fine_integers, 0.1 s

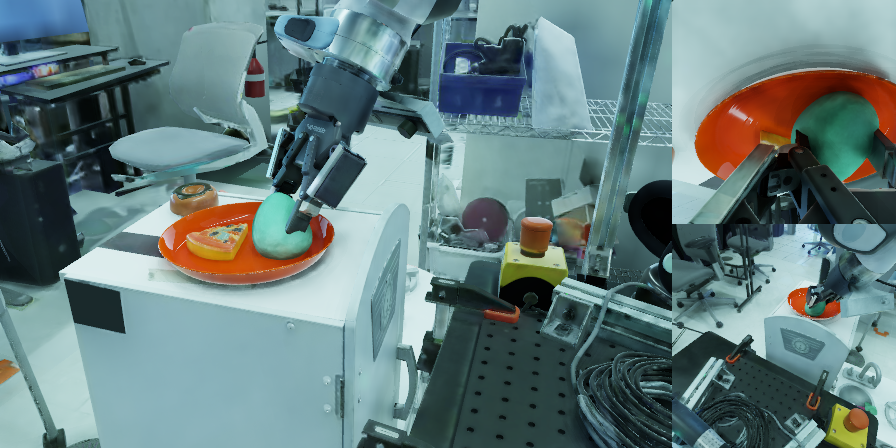R 505 -17 34, 25 47 -85, -81 57 8, 46. Camera 242 476 278, 35 -84 -41, -92 -38 0
50500,-1666,3381,-11931,23675,4427,4593

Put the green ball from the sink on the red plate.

50622,-1812,3320,-11932,23675,4421,646
